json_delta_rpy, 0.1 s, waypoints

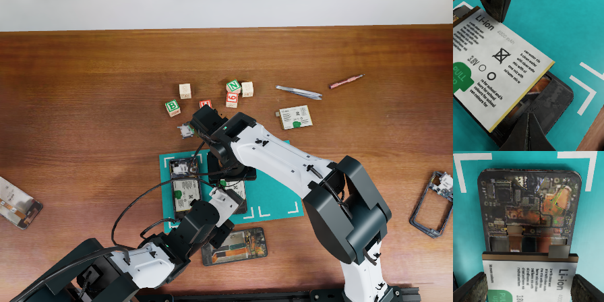R 297 14 48, 0 0 -100, 6 -100 0, 60. L 219 27 28, 53 -52 -67, -70 -72 1, 0. Camera 37 46 907, 35 -3 -94, -3 -100 1

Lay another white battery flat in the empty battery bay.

{"right": {"position": {"x": -0.8, "y": 0.9, "z": -8.4}, "rotation": {"roll": -0.3, "pitch": 0.2, "yaw": 0.0}, "grip": 0.57}, "left": {"position": {"x": -4.9, "y": 4.3, "z": -6.8}, "rotation": {"roll": 1.0, "pitch": 1.3, "yaw": 0.0}}}
